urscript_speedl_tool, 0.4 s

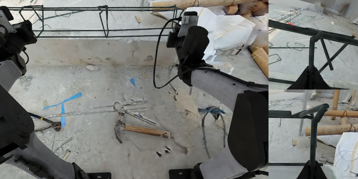R 184 383 492, -4 8 100, 100 0 4, 5. L -413 377 486, 2 8 100, 98 -22 0, 5. Camera 641, 2 89 46, 100 -2 0

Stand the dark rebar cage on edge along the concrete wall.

speedl(in_tool([0.000, 0.000, 0.000, 0.00, 0.00, 0.00]), a=5) # right
rq_move(255) # right
speedl(in_tool([0.002, 0.000, 0.001, 0.00, 0.00, 0.00]), a=5) # left
rq_move(255) # left
